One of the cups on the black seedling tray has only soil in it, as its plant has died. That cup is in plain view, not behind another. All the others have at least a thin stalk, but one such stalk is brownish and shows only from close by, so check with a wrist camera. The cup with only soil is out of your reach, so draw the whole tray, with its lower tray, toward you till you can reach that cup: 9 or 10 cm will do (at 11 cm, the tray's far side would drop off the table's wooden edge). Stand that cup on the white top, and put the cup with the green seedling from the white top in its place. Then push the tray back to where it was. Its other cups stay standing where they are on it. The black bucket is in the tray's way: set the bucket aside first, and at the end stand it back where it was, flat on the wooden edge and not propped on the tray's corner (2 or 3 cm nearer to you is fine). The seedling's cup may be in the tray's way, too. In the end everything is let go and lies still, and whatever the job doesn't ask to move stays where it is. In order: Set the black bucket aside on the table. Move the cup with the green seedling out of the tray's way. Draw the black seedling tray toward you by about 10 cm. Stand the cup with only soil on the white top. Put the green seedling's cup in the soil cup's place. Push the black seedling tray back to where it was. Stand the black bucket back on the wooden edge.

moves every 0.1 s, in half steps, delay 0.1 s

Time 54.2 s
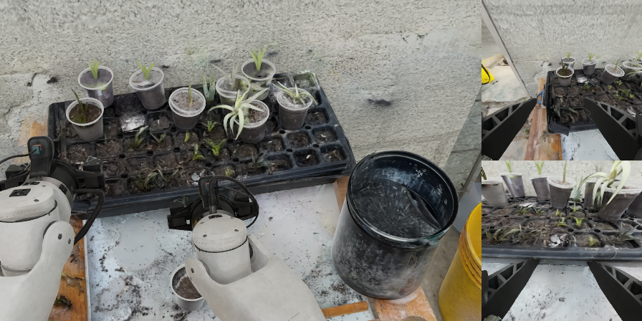C551 R485722405484555582598499519082e542675291 L430688396491553584599500511080e419672268

R489480539
R489478539
R489476539506500502500
R488478537
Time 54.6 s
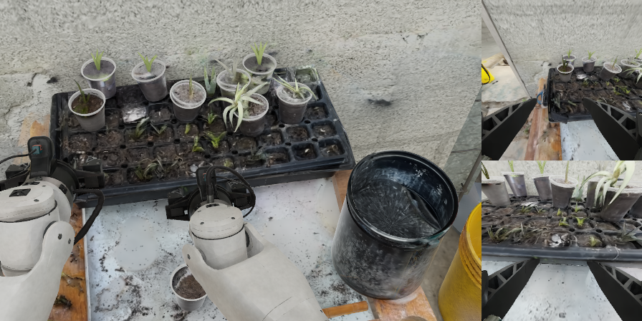C551 R484722410484555582598499519082e540673295 L430688396491553584599500511080e419672268

R488478535
R488478531
R490478529
R491478521
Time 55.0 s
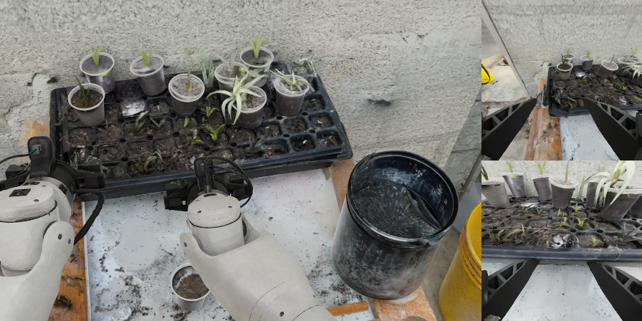C551 R483722415484555582598499519082e537670299 L430688396491553584599500511080e419672268

R493478516
R506468496
R517458481
R526458476
